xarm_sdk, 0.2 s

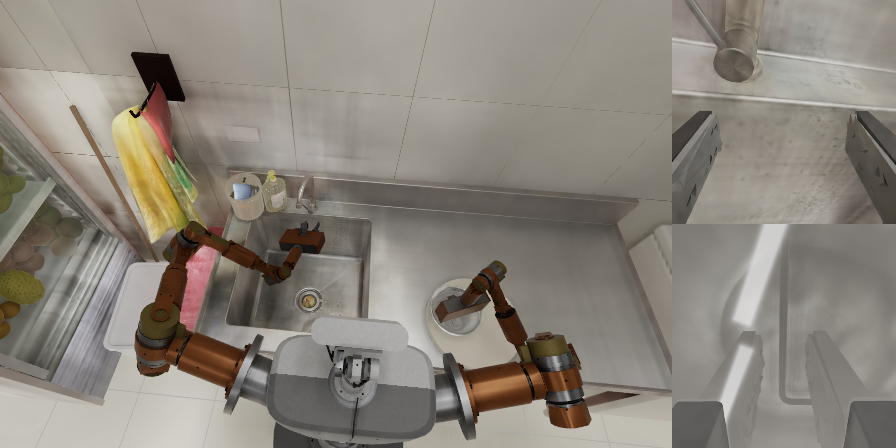R 295 -358 400, 0 0 -100, 38 -93 0, 14. L 636 180 397, 93 -21 -30, -15 -96 22, 44. Camera -187 35 1641, 56 3 -83, 9 -100 2
right.set_servo_cartesian([294.7, -357.6, 400.1, -179.9, -0.2, 22.1])
right.set_gripper_position(142)
left.set_servo_cartesian([636.4, 180.0, 396.7, 143.0, -68.2, 26.3])
left.set_gripper_position(444)

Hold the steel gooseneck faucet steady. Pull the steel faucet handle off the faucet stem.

right.set_servo_cartesian([294.6, -357.6, 399.9, -179.8, -0.2, 22.2])
right.set_gripper_position(168)
left.set_servo_cartesian([655.5, 213.6, 379.1, 140.2, -72.3, 30.7])
left.set_gripper_position(446)
